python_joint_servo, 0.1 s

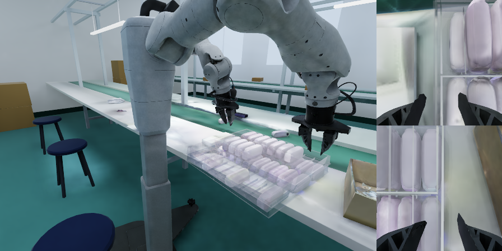R joints -114 15 90 -97 95 49 6, 390 -447 130, 24 4 -97, 19 -98 0, 36. L joints 171 89 -157 -107 -174 -30 72, 320 -79 129, 32 6 -95, 20 -98 0, 36. Camera -215 -775 395, 41 86 -31, 90 -43 0
right.servo_j([-1.995, 0.267, 1.565, -1.696, 1.653, 0.863, 0.099])
right.gripper.move(0.036)
left.servo_j([2.980, 1.548, -2.748, -1.866, -3.039, -0.516, 1.258])
left.gripper.move(0.036)

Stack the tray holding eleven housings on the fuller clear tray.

finish()
